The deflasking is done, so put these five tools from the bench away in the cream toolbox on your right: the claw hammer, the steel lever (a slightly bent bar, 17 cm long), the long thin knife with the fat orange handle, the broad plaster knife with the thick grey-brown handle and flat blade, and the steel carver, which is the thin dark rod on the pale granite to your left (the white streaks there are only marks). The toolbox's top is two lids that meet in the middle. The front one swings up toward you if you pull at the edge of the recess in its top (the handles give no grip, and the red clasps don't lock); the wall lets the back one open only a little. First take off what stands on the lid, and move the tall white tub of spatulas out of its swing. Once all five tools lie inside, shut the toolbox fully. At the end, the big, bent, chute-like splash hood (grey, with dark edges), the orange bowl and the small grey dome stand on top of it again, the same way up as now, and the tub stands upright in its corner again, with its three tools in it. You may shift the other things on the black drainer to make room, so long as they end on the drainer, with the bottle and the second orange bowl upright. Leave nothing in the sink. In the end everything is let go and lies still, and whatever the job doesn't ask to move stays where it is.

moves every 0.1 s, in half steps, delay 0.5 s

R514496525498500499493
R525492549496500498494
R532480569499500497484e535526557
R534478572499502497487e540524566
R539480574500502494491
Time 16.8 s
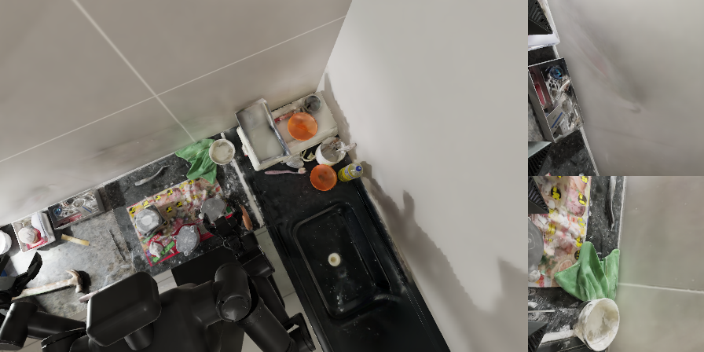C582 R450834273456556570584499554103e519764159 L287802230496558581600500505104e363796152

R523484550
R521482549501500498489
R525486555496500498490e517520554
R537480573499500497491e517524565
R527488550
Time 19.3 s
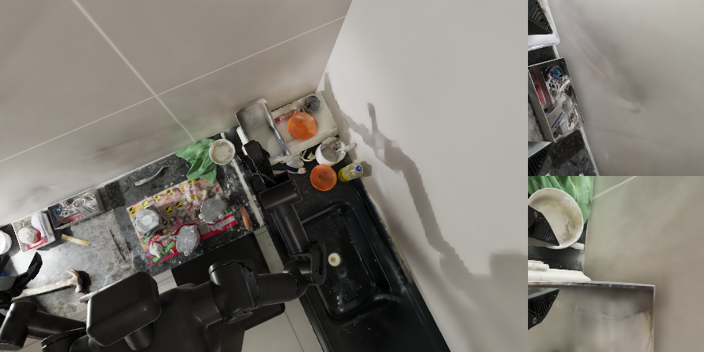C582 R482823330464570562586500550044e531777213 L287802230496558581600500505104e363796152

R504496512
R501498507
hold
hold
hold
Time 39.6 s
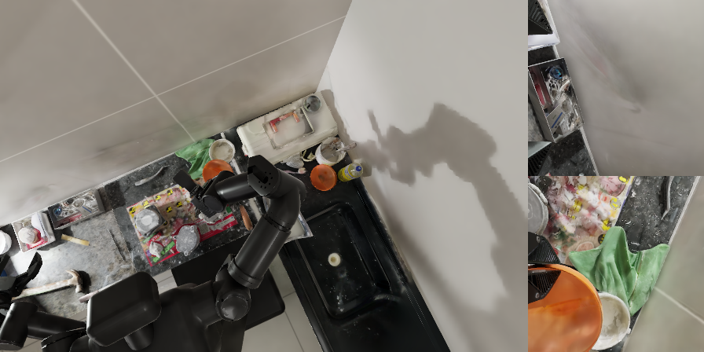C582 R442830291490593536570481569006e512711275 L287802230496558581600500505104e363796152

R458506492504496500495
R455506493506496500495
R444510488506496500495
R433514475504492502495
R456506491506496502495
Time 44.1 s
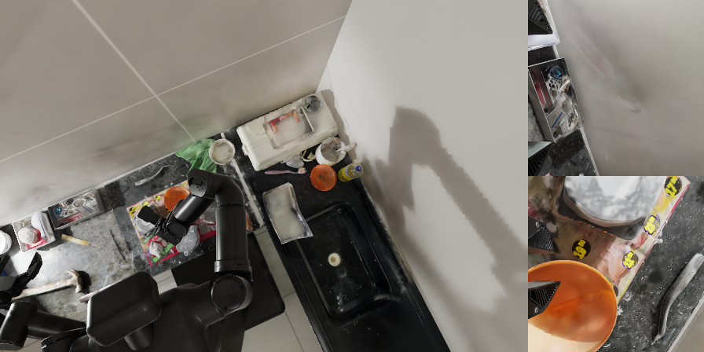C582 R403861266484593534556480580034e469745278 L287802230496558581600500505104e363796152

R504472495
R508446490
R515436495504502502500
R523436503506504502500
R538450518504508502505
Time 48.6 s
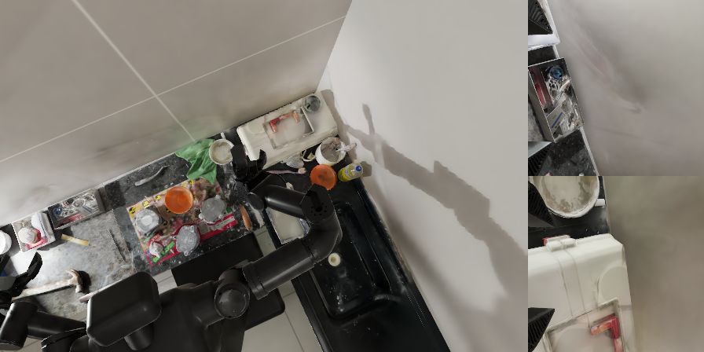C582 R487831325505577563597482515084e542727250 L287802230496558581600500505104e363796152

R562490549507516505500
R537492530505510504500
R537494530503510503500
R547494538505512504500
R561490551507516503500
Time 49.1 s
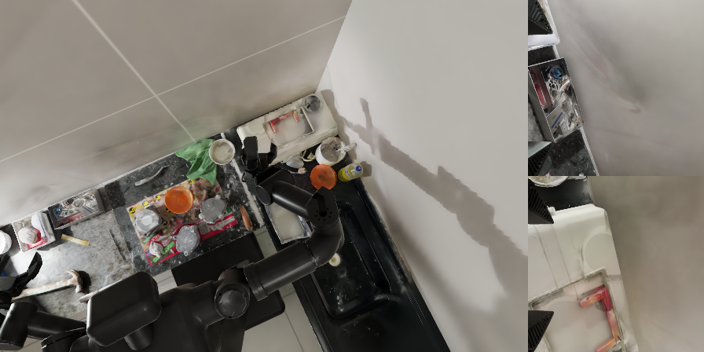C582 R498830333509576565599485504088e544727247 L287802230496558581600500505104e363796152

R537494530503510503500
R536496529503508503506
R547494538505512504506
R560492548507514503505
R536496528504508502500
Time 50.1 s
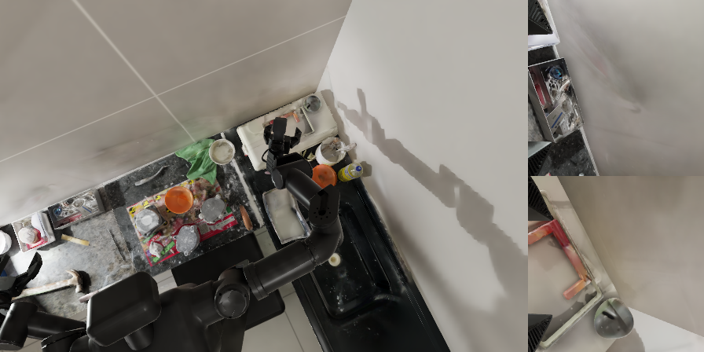C582 R522826351519571568598491482094e543727248 L287802230496558581600500505104e363796152

R543498532505510504505
R547496534504510502500
R536498528504508502500
R520498519502506501500
R518500514502504501500
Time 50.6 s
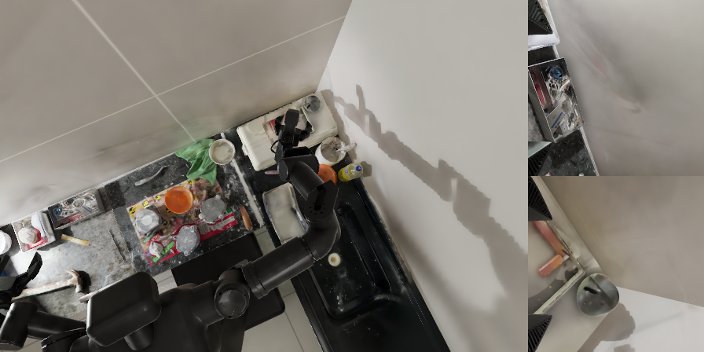C582 R533826359524570568596494472094e541726252 L287802230496558581600500505104e363796152

R518498514501504503500
R519498512
R514498512502502501500
R511500511502504501500
R511500511
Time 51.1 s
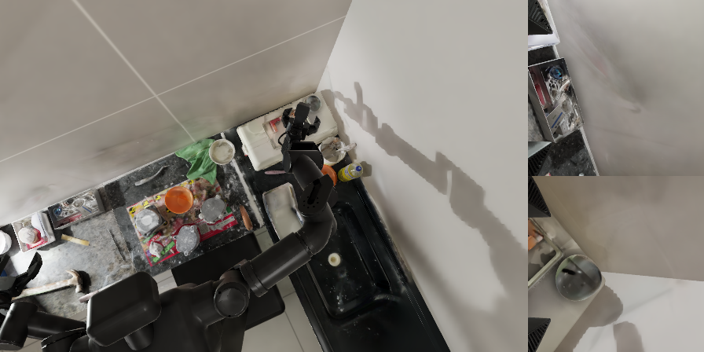C582 R542825365528568568594497465099e538727255 L287802230496558581600500505104e363796152

R511500511502502501500
R511500509
R505500504
hold
hold
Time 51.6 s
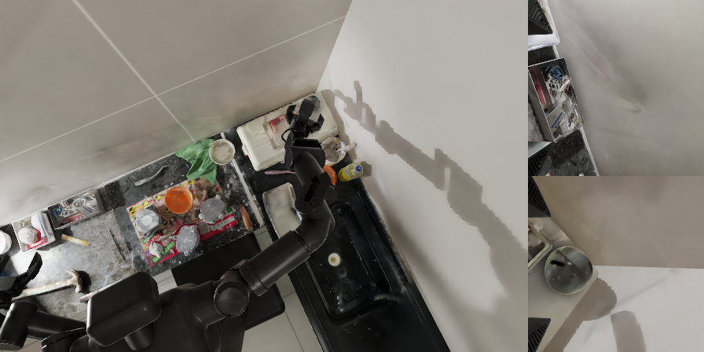C582 R546824368529568567592498462099e536727257 L287802230496558581600500505104e363796152

hold
R505518515504500502500
R511536526506498500500
R516548530505498498500
R519548527
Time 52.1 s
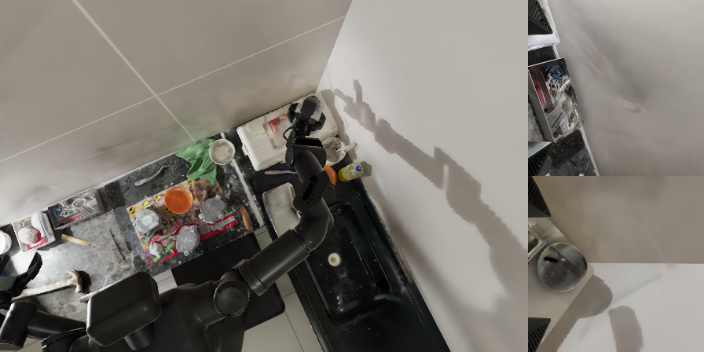C582 R547824369530568567592498461099e535728259 L287802230496558581600500505104e363796152

R515538526
R515530521502500496500
R509522515
R506518511
R506514513
R506512511
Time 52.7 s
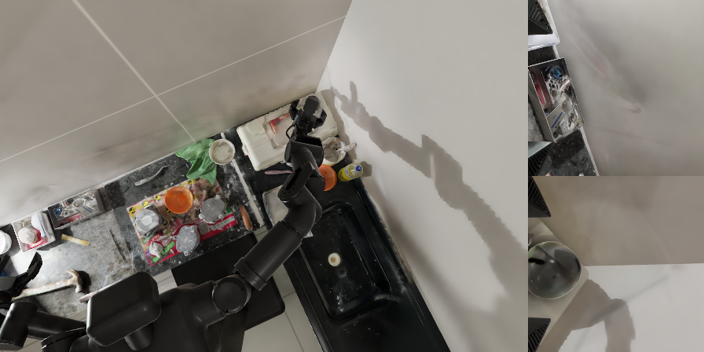C582 R550832376529565570592501461099e527734265 L287802230496558581600500505104e363796152

R507512509
R507512509
R504512510
R503510508
R502506505500500500460
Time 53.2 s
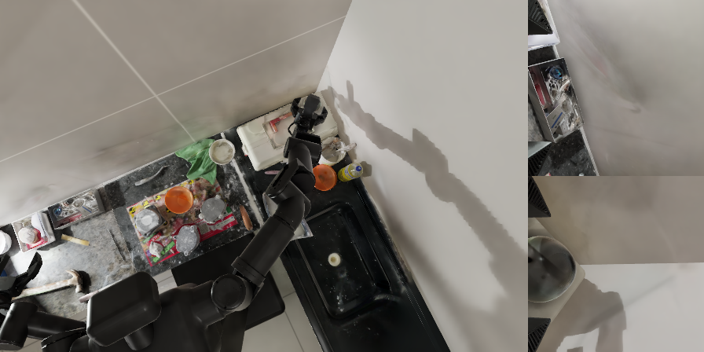C582 R552837380529564571592501461099e519741269 L287802230496558581600500505104e363796152

R502502501500500500460
R500500500500498500460
R500500500500498500460
R500500500500500500460
R500500500500500500460
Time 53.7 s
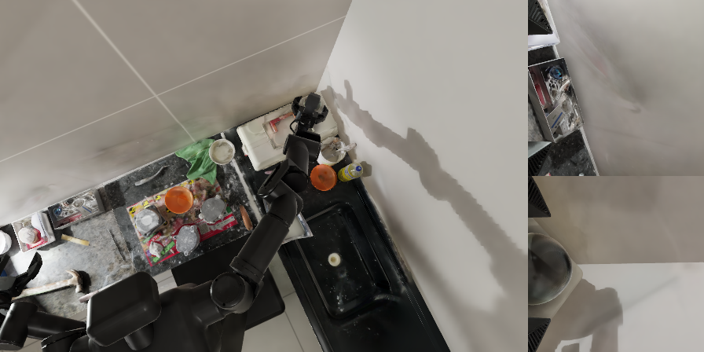C582 R553839383529564571592501461096e515746270 L287802230496558581600500505104e363796152

R500500500500500500460
hold
hold
hold
hold
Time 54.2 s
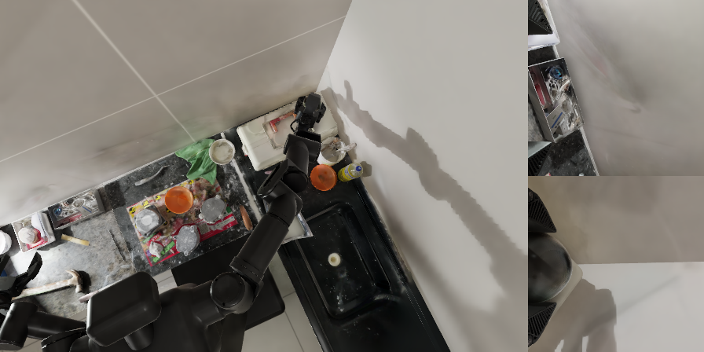C582 R553839383529564571592501461073e515746269 L287802230496558581600500505104e363796152

R495476491
R492452484
R483442474502498501490
R469448466503494503490
R457474452500490504490
R454486449501490503490
R456496448501490503490
R456496448501490503490
R458496444502490501490
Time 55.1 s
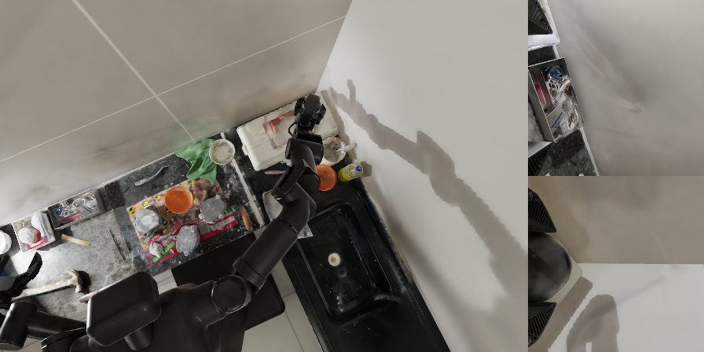C582 R551832378529565571593499463073e525735266 L287802230496558581600500505104e363796152

R454498443502488501490
R471500465501494503490
R473498465499494502490
R462496455500490500490
R455500441501490503490
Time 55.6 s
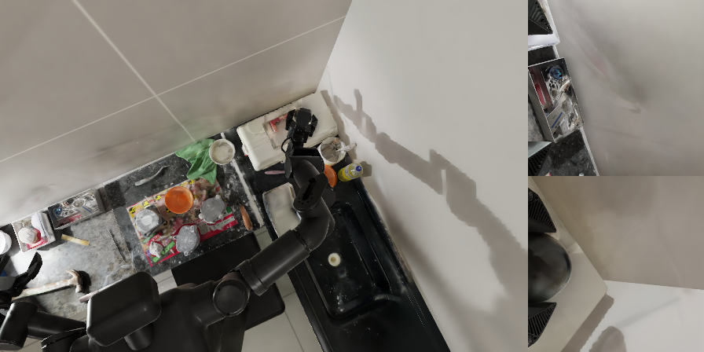C582 R540830364521565573596500473073e537729256 L287802230496558581600500505104e363796152

R472500463501494503490
R471498465500494500490
R462496455501490498490
R452498442501488503490
R472500463501494503490
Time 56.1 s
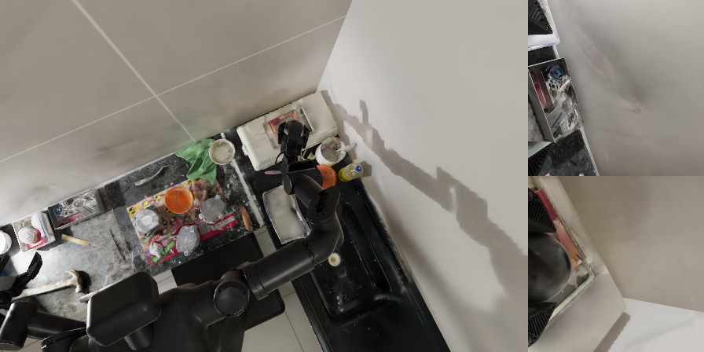C582 R530831352514565575598500482073e544729247 L287802230496558581600500505104e363796152

R473502459500494500490
R464500451500490500490
R456504437497488501490
R475502462500494500490
R472500463500494500490
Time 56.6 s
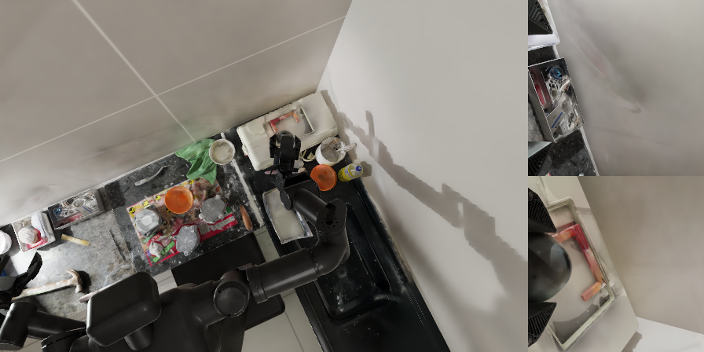C582 R521831341507564576600501490073e548729239 L287802230496558581600500505104e363796152

R462500450500490500490
R456504437500488500490
R475502460
R473504459498494499490
R462500450500490500490
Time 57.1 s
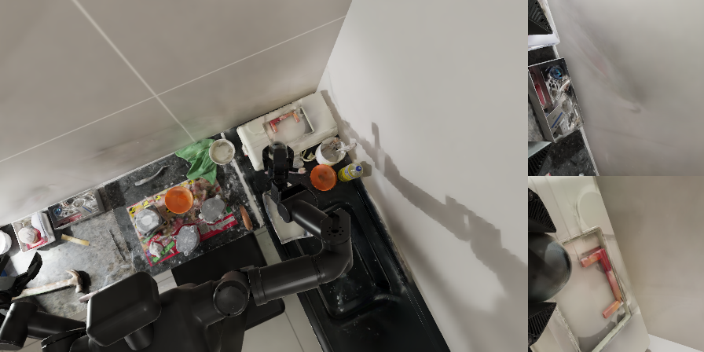C582 R513831330501564577600500498073e551730232 L287802230496558581600500505104e363796152

R455504436499488502490
R474504457
R473504459498494499490
R464500451500490500490
R456504437500488500490
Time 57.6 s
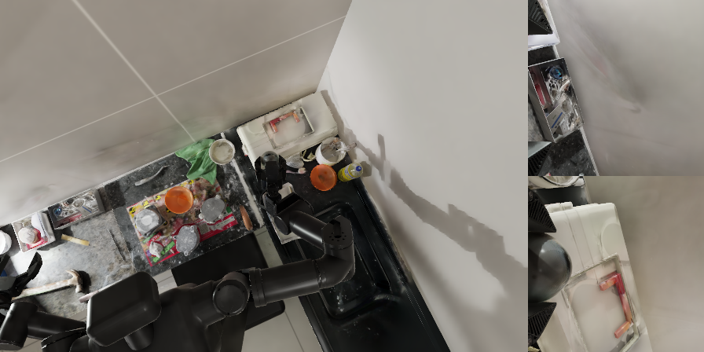C582 R504831318495564577600500507073e552730228 L287802230496558581600500505104e363796152

R476504458
R472510458497494501490e500506500
R461510452500490500490e496508509
R452512444500488500490
R469508464499492502490
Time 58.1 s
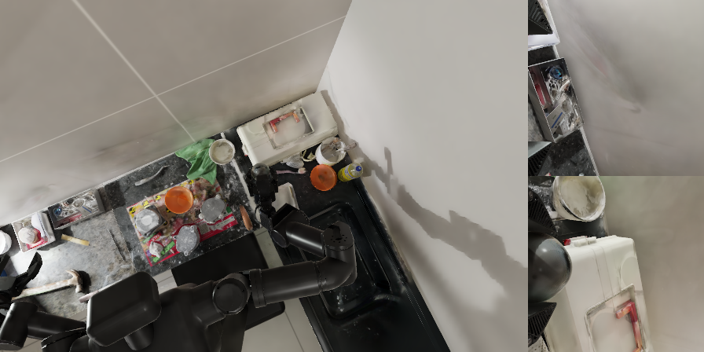C582 R495832306488564576599500516073e552730226 L287802230496558581600500505104e363796152

R470512462499492502490
R460514454502490501490
R454522443500486500490
R468524452496488498490
R477526450494492498490
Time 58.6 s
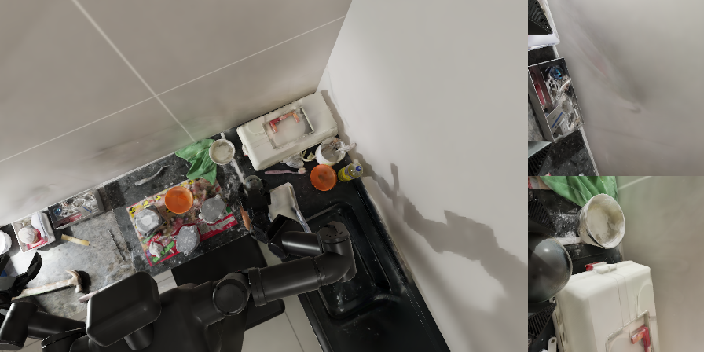C582 R487834294482565574597500523073e551731230 L287802230496558581600500505104e363796152

R466520450500490500490
R456524439500486500490
R472520456498492499490
R473518459498492499490
R465518453500490500490
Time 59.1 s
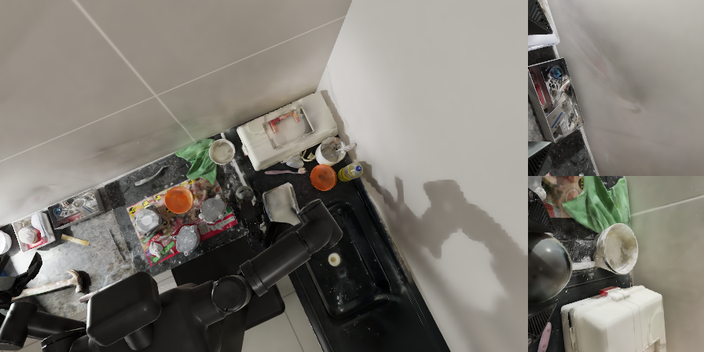C582 R478838284476564573595501531073e541735250 L287802230496558581600500505104e363796152

R455522441500488500490
R473514461498494499490
R471516460498492499490e493528491
R463518453500490500490e490538487
R459520440499490502490
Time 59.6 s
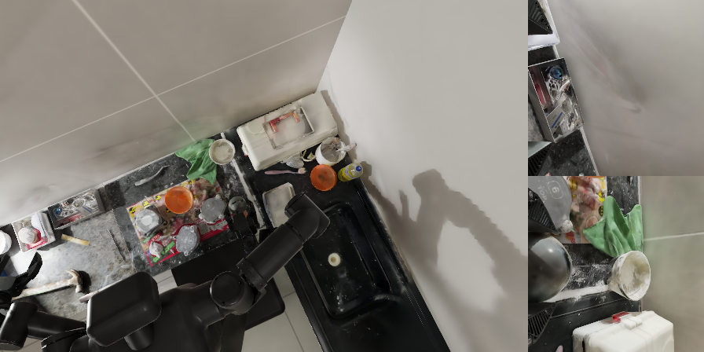C582 R470842272470564571592500539073e533743256 L287802230496558581600500505104e363796152

R475514462499494502490
R473516461500492500490
R465520453501490498490e490538481
R455524441500488500490e492544473
R476514464
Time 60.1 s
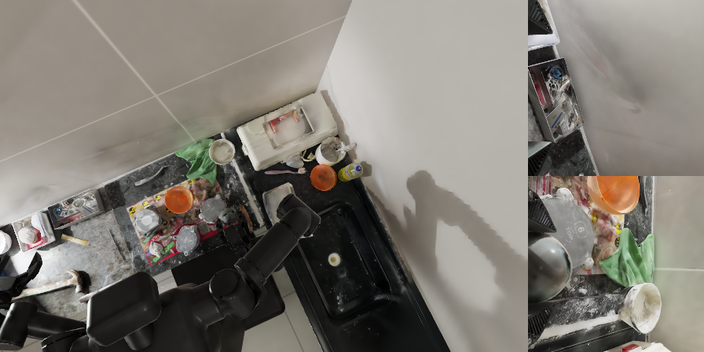C582 R461846261464564568588500547073e528753256 L287802230496558581600500505104e363796152

R482522471499496502490
R477534471500496500490
R480548475e488540471
R491552490e499532465
R502550494
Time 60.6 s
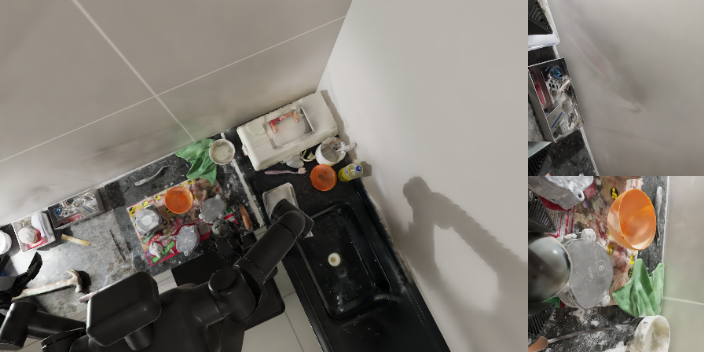C582 R452851249459564564584500554073e524762253 L287802230496558581600500505104e363796152

R500532496
R499526497
R497524501
R497522501e505508483
R498516499e507506483
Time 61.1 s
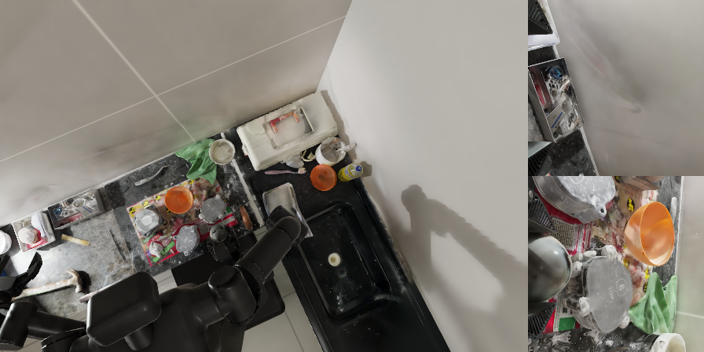C582 R449861244457565563583500556073e521770248 L287802230496558581600500505104e363796152

R504516500
R500514500
R497514501
R498514499
R498508499
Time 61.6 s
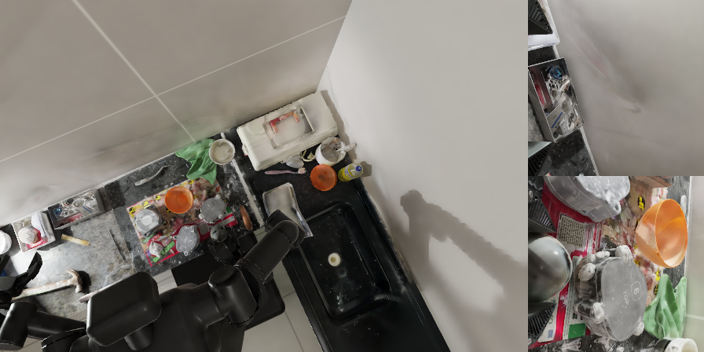C582 R448867244457565563583500556073e519774245 L287802230496558581600500505104e363796152

hold
hold
hold
R500502500500498500527
R500502500500498500527
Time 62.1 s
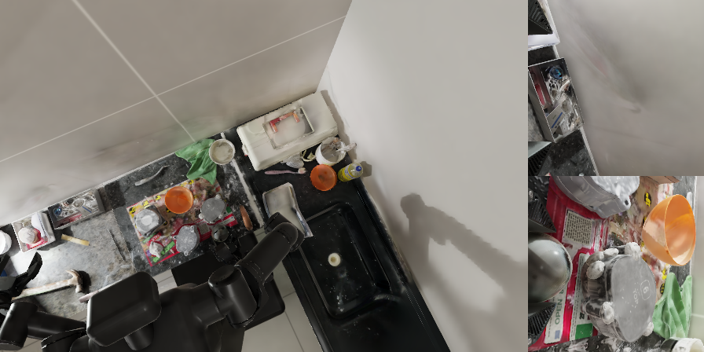C582 R449871244457564563583500556073e519775243 L287802230496558581600500505104e363796152

R502502501500500500525
R502500501500500500512
hold
hold
hold
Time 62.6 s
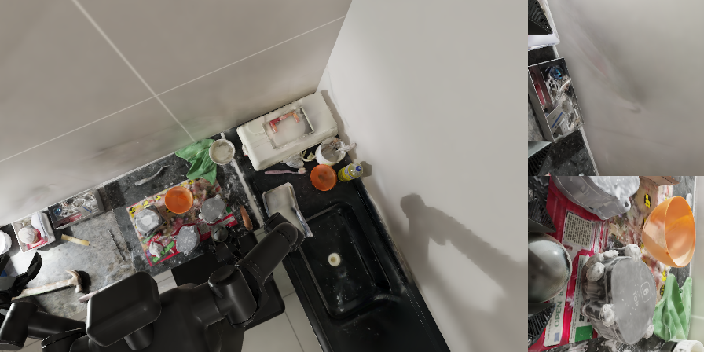C582 R448871244457564563583500556081e519776243 L287802230496558581600500505104e363796152

hold
R510478485
R519456469
R533446466
R538444470
R549454496497502497495e556448495
R555464518495502496495e562436497
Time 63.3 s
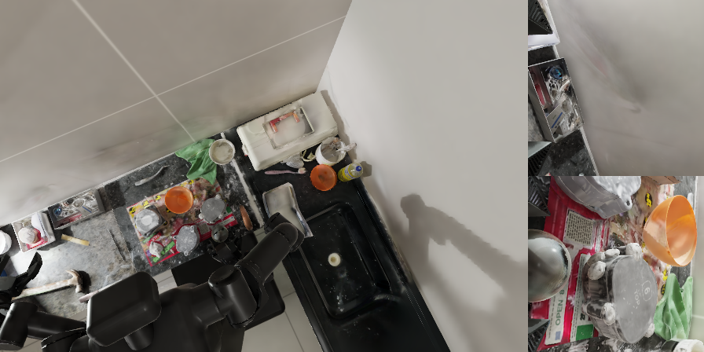C582 R449870244457564563582500557100e520775243 L287802230496558581600500505104e363796152

R560472537495504496489
R557478545495504496491
R558480549495504496494
R535486531
R534486533498504499493
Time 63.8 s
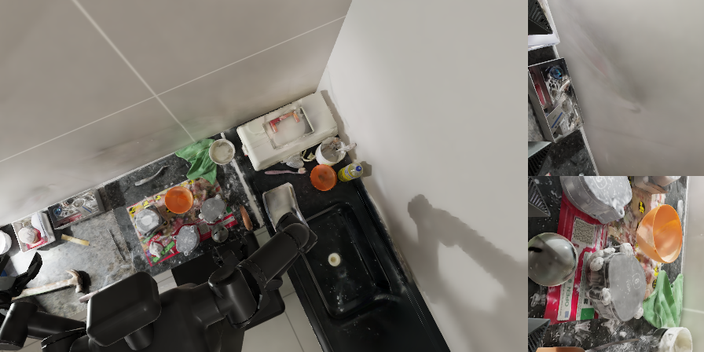C582 R458858238457566562582501557098e529766243 L287802230496558581600500505104e363796152

R543482539494502498493
R560480550495504496494
R538484535
R538486535499504497493
R545484538495502496493
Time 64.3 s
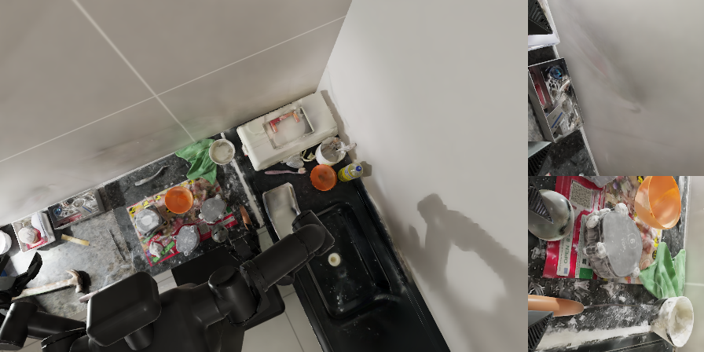C582 R470854247460570560583501555088e540751243 L287802230496558581600500505104e363796152

R560478550496504494494
R536482538
R534484540500502500494
R544486541496502498494
R560482554498504495495
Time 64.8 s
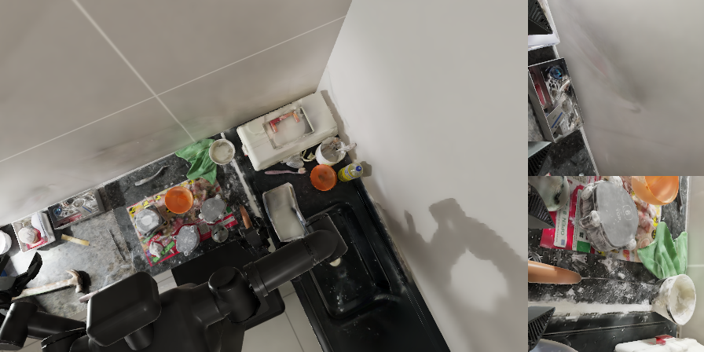C582 R481851255462573556584502554079e546738239 L287802230496558581600500505104e363796152

R534486538
R536488538499502497494
R547490543494502498494
R559484556498504495500
R540488540
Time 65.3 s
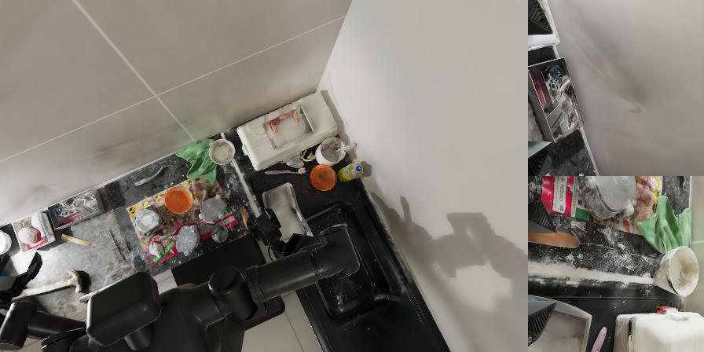C582 R493848264466577554585502552071e551724231 L287802230496558581600500505104e363796152

R539492537499502497495e505486478
R550494542494502498495
R563488558498504495500
R539490542
R538492539499502497495
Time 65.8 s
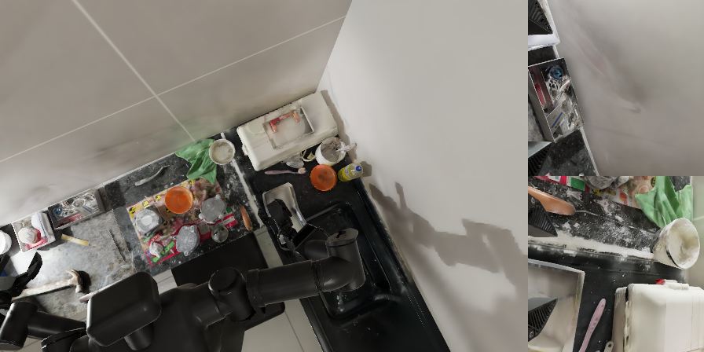C582 R504845273469580551586502550065e553716225 L287802230496558581600500505104e363796152

R550494542494502498500
R563488558496504494500
R540492540
R538490539499502497495
R550494542497502497495
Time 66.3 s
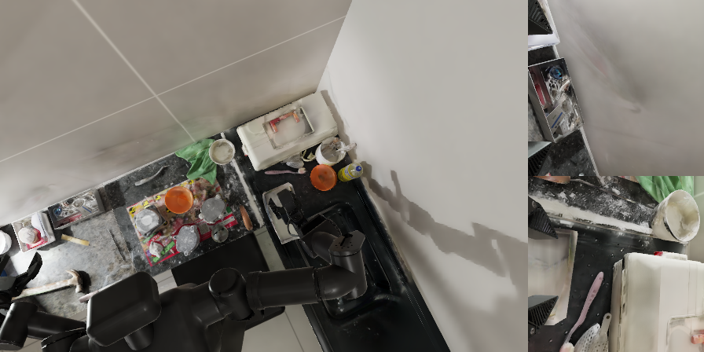C582 R515844281471582549587502549060e553713221 L287802230496558581600500505104e363796152

R561490557498502495500
R537492537
R538490539499502497495
R548494541495502496495
R561490557496504494500
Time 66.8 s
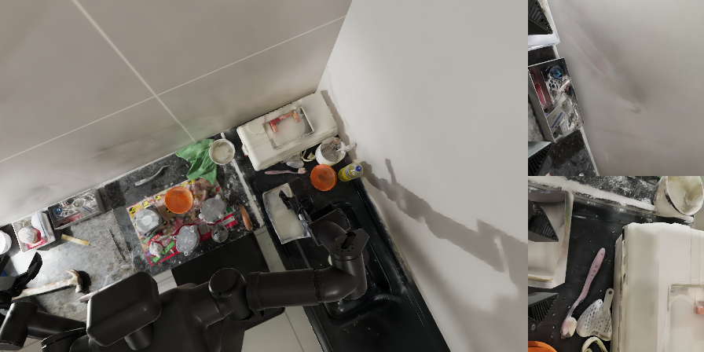C582 R526843289474586545588502547054e553712221 L287802230496558581600500505104e363796152

R537492541e500514504
R538492539499502497495e500516506
R547492543496502498495
R560490554497504497500
R536492538
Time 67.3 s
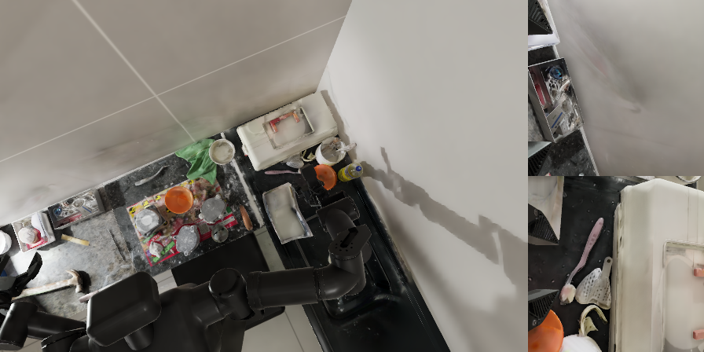C582 R539842299477588541589502545048e553713224 L287802230496558581600500505104e363796152

R537492537499502497495
R543494539495502496495
R547490545
R534492538499500497500
R525496523
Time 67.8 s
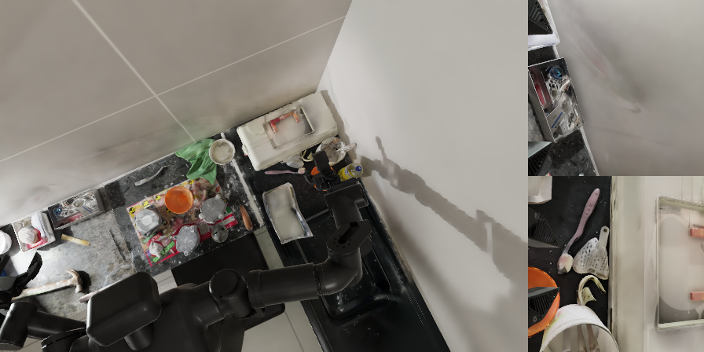C582 R550840308480590539590501543043e552717228 L287802230496558581600500505104e363796152

R520496521498502499500
R518496518
R518494520
R515496517499500497500
R514498514
